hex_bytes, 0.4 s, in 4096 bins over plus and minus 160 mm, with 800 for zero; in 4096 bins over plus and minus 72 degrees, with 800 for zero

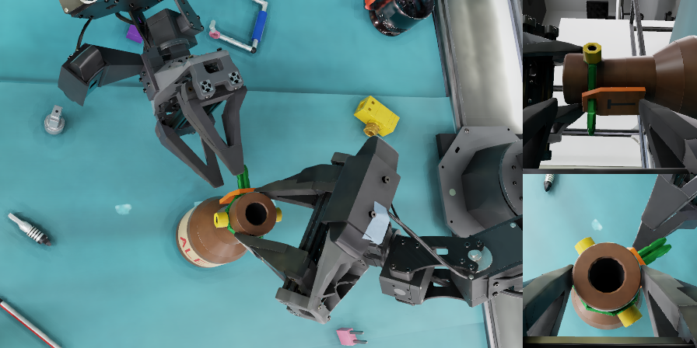R 209 533 94, -65 70 29, 42 0 91, 43. L 180 555 142, 39 -1 -92, -1 100 -1, 56. Camera 696, 36 90 23, 93 -37 0

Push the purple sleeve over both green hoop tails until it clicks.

800800800800800800FFF9B863E7267CC7DA90D2F6
